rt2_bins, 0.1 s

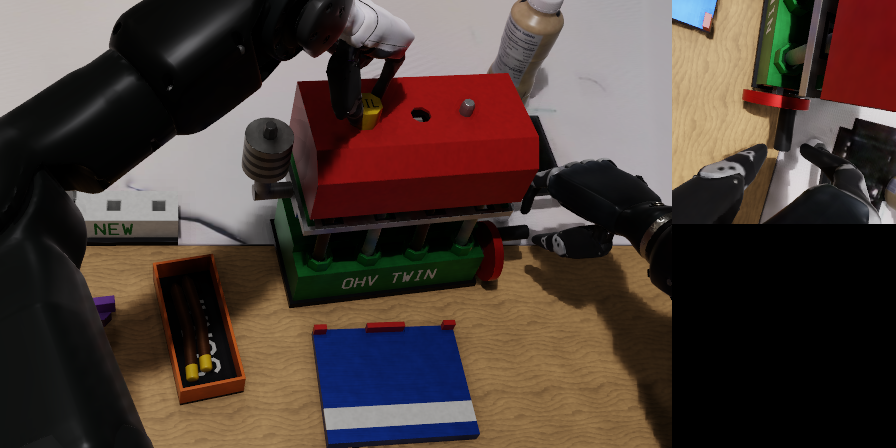R 527 -142 87, 26 27 -93, 89 31 34, 25, tips -1 93 171, -1 138 178, -14 100 120, -32 100 119, -50 103 119. L 530 65 239, -9 -16 -98, 81 -58 2, 25, tips -1 99 164, -4 142 174, 7 102 116, 26 106 115, 44 111 111. Camera 6 217 759, 60 -17 -78, -7 -98 16

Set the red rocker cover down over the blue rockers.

0 128 128 128 128 128 128 176 128 128 128 128 128 128 128 128 128 128 128 128 128 128 128 127 128 125 128 129 128 255 128 128 128 128 128 128 128 128 128 128 128 128 128 128 128
